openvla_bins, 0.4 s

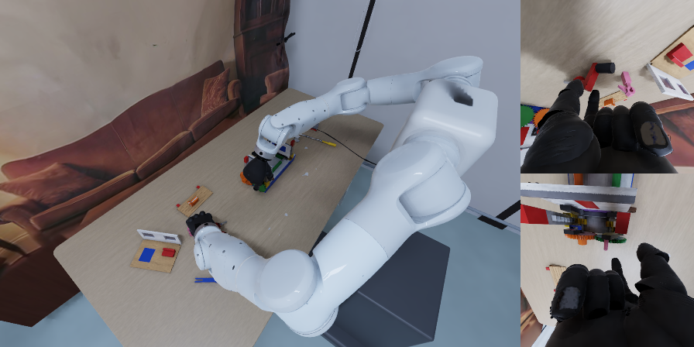R 12 29 963, 47 55 69, 84 -51 -18, 44, tips 1 -123 193, 2 -174 196, -6 -136 119, 4 -135 105, 26 -135 103. L -182 201 884, 35 29 89, -73 -51 45, 26, tips 16 135 191, 19 172 188, -2 143 106, 14 142 90, 40 133 86. Camera 843, 0 -67 -75

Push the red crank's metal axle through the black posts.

128 128 128 128 128 128 128 128 128 128 128 128 128 128 128 128 128 128 128 128 128 128 131 130 136 128 128 128 76 128 128 128 128 128 128 128 128 128 128 128 128 128 128 128
